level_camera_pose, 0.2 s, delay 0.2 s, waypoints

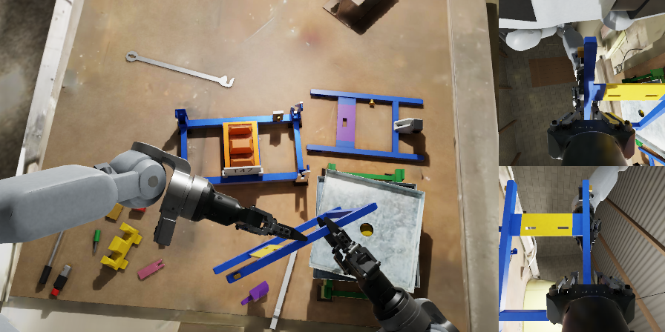R 133 822 174, -63 -28 72, 21 -96 -19, 31. L 88 817 146, 92 26 -29, -21 96 19, 14. Camera 1149, 0 95 32, 100 0 0
R533706293437472572521404481031 L522704287592526471479596519014

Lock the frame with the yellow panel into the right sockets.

R533706293437472572522404482000 L522704286592526471479596519000
